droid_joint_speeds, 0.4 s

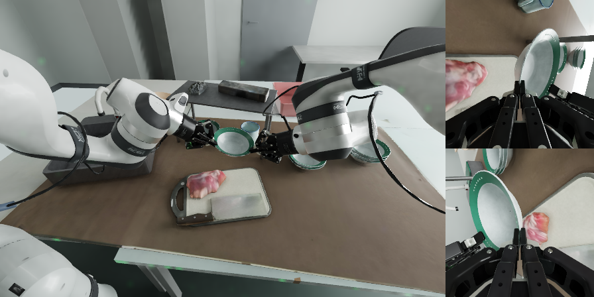R joints 20 -9 17 -141 101 156 -26, 448 -33 176, 35 74 -57, -25 -52 -82, 5. L joints -21 -20 -16 -147 -69 156 3, 448 108 197, 35 -61 -71, 22 -69 69, 4. Camera -73 3 623, 75 11 -65, 12 -99 -2

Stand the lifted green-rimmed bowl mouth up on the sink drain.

[0.00, 0.00, 0.00, 0.00, 0.00, 0.00, 0.00, 0.66, -0.01, 0.00, 0.00, 0.00, 0.00, 0.02, -0.01, 1.00]
